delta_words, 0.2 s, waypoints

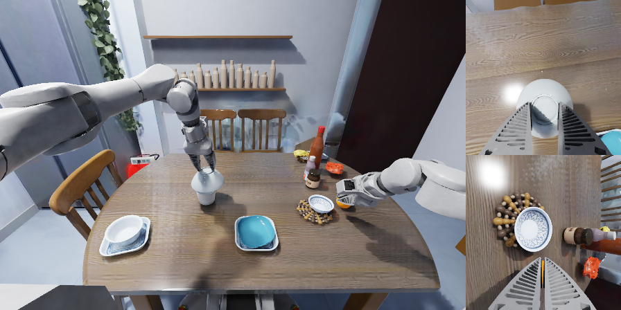R 429 503 581, 0 77 63, 6 -63 77, 3. L -112 415 666, 9 94 32, 99 -4 -16, 52. Base. Camera 592, 0 47 88, 100 0 0

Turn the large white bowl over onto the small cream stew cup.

R right 3 down 4 tipright 1 close 1 L left 8 down 11 near 3 tipnear 1 tipleft 2 close 41 B500500500
